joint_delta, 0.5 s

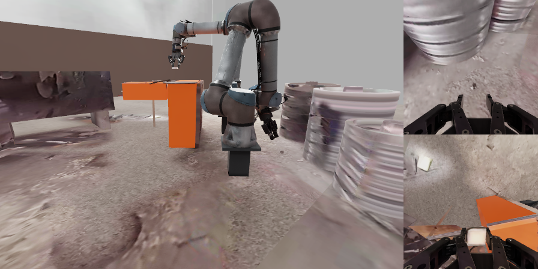R joints 254 -86 -92 -93 104 -93, 421 -513 490, 6 25 -97, -97 23 0, 41. L joints -42 -66 143 -169 -119 -92, -241 50 86, -37 31 -88, 64 76 0, 50. Camera 128 1172 453, 5 -95 -30, -100 -5 0

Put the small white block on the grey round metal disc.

R766519440544500511460 L500500500500500500499
